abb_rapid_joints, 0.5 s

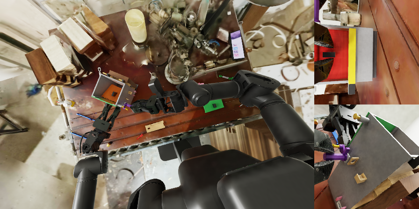R joints -55 -18 78 -108 -107 20 -29, 315 276 138, 14 88 -45, 59 -44 -67, 14. L joints 73 58 41 -115 -126 13 28, 360 369 107, 76 -55 -35, 59 81 0, 22. Camera 288 136 700, 1 1 -100, -25 -97 -1
T_ROB_R: MoveAbsJ [-54.5,-17.5,78.2,-108.2,-107.5,19.8,-29.5], vmax, fine, tool0;
T_ROB_R: g_MoveTo 14.0;
T_ROB_L: MoveAbsJ [72.7,57.9,41.3,-115.3,-126.4,12.9,28.4], vmax, fine, tool0;
T_ROB_L: g_MoveTo 21.6;

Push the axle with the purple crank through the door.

T_ROB_R: MoveAbsJ [-54.7,-17.2,78.2,-107.8,-107.5,19.9,-29.4], vmax, fine, tool0;
T_ROB_R: g_MoveTo 0.0;
T_ROB_L: MoveAbsJ [73.7,56.6,42.8,-115.5,-126.4,12.9,29.8], vmax, fine, tool0;
T_ROB_L: g_MoveTo 55.3;
